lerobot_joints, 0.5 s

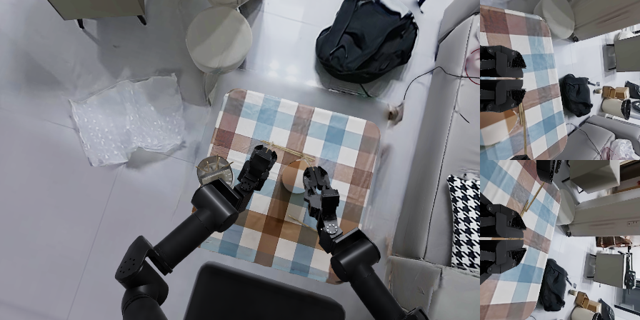R joints -25 -20 58 -80 -43 13 -28, 531 7 178, 80 31 -52, 36 -93 0, 3. L joints -20 34 -39 -91 51 31 24, 548 169 185, 73 -15 -66, -20 -98 0, 3. Camera 289 194 1520, 15 4 -99, 28 -96 1
{"right_j1.pos": -25.1, "right_j2.pos": -19.8, "right_j3.pos": 58.1, "right_j4.pos": -80.3, "right_j5.pos": -42.8, "right_j6.pos": 13.3, "right_j7.pos": -27.5, "right_grip.pos": 4, "left_j1.pos": -19.6, "left_j2.pos": 33.6, "left_j3.pos": -38.5, "left_j4.pos": -91.1, "left_j5.pos": 51.3, "left_j6.pos": 31.0, "left_j7.pos": 23.6, "left_grip.pos": 4}

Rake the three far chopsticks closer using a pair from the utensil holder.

{"right_j1.pos": -21.3, "right_j2.pos": -23.2, "right_j3.pos": 59.4, "right_j4.pos": -87.0, "right_j5.pos": -42.3, "right_j6.pos": 13.3, "right_j7.pos": -30.1, "right_grip.pos": 0, "left_j1.pos": -8.0, "left_j2.pos": 39.8, "left_j3.pos": -37.5, "left_j4.pos": -103.8, "left_j5.pos": 52.8, "left_j6.pos": 27.9, "left_j7.pos": 29.0, "left_grip.pos": 0}
